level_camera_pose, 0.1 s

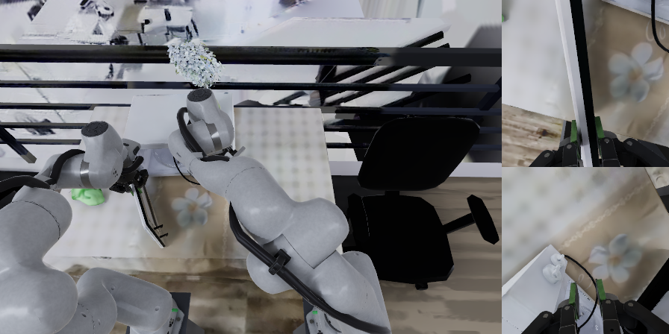R -132 923 614, 3 100 -1, -52 1 -86, 26. L -417 954 522, 0 100 -1, 91 1 42, 22. Camera 1201, 0 84 55, 100 0 0
R467731403503600499448501414026 L396739381500600499591501542022

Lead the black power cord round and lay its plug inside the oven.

R472728403504600498450500414026 L396739381500600499591500542000
